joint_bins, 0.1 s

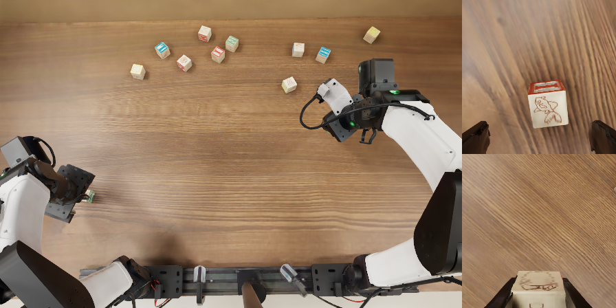R joints -1 100 65 -37 -12 -38, 374 -216 80, 30 21 -93, 63 -78 3, 30. L joints 35 83 45 -43 -6 -32, 198 410 59, 7 16 -98, 93 -37 1, 66. Camera 65 30 786, 31 1 -95, -1 -100 -1

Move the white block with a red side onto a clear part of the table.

144 136 139 122 131 136 0 128 135 128 133 128 126 189
